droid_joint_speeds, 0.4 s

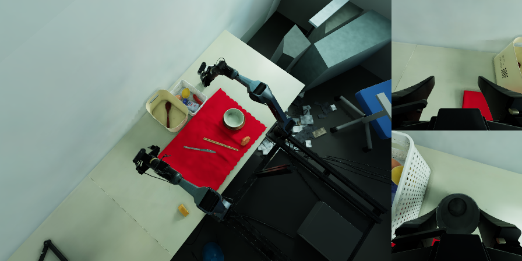R joints 2 145 -130 5 60 -15, 584 -271 65, 36 9 -93, 26 -97 1, 72. L joints 7 109 -84 0 31 0, 505 363 202, 66 9 -74, 13 -99 -1, 100. Camera 195 311 1376, 16 -20 -97, -77 -64 1

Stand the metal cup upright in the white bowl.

[0.00, -0.14, -0.14, -0.01, 0.19, 0.02, 0.68, 0.00, 0.00, 0.00, 0.00, 0.00, 0.00, 0.00]
